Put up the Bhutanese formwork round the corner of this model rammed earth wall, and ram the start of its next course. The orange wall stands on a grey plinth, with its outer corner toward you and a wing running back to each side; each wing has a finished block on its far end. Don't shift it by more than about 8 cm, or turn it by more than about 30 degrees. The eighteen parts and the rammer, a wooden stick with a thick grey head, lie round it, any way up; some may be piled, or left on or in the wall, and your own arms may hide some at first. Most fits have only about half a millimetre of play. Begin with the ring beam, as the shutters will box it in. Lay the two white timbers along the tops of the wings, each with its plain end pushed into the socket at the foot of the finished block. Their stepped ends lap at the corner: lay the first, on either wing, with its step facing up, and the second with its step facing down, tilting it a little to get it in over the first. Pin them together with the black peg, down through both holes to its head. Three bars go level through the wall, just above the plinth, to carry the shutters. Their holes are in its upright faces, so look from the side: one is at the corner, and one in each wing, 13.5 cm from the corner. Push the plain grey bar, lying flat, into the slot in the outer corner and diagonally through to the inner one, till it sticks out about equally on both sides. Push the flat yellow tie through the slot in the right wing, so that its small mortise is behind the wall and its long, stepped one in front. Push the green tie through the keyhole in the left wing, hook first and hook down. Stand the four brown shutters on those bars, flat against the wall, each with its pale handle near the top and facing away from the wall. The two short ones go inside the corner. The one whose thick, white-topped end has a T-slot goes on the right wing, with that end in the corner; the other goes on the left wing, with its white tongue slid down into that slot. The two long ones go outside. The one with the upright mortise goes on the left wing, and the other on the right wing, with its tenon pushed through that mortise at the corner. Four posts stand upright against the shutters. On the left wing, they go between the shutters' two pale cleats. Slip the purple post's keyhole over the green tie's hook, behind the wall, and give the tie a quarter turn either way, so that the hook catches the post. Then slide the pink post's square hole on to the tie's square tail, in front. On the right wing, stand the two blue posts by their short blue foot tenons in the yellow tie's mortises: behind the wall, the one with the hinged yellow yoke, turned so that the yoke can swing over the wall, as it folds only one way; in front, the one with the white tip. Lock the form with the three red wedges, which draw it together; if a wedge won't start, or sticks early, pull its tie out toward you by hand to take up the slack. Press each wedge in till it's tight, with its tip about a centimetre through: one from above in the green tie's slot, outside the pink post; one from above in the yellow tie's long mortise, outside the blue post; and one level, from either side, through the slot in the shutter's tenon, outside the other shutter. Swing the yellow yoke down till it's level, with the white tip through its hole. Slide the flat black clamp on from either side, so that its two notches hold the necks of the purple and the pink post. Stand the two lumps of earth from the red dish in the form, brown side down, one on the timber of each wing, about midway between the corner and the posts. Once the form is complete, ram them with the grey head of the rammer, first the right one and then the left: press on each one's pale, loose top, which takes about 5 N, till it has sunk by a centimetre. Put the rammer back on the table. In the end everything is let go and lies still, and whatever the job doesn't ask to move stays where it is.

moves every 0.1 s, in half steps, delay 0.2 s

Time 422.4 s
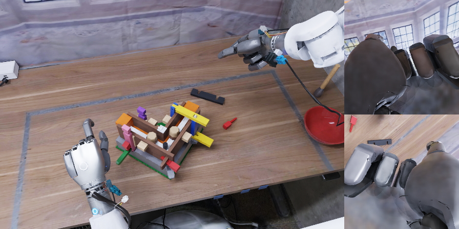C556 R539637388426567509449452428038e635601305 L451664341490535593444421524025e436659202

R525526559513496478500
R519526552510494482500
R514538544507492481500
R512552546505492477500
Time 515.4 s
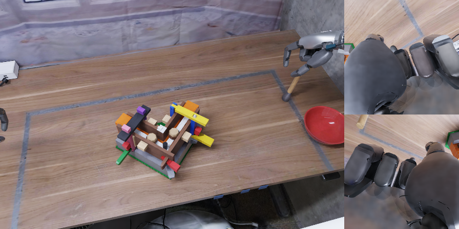C556 R593657391468594488519494402034e637632286 L388663337519598495476510597023e401622223

hold
hold
hold
hold
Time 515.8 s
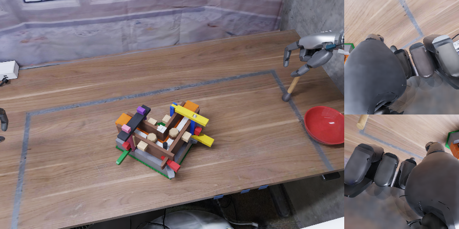C556 R593657392468594488519494402034e637632286 L388663337519598495476510597023e401622223

hold
hold
hold
hold
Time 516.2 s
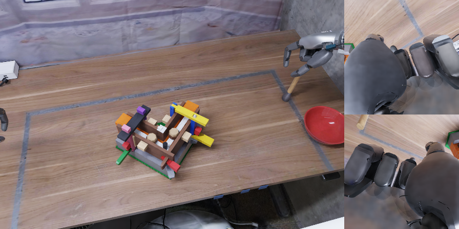C556 R594657392468594488519494402034e637632286 L388663337519598495476510597023e401622223

hold
hold
hold
hold
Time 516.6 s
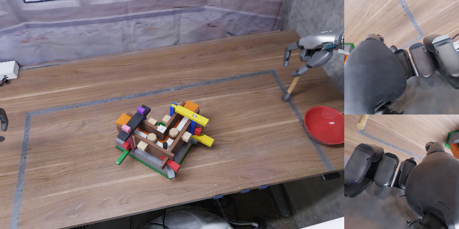C556 R594657392468594488519494402034e637632286 L388663337519598495476510597023e401622223

done
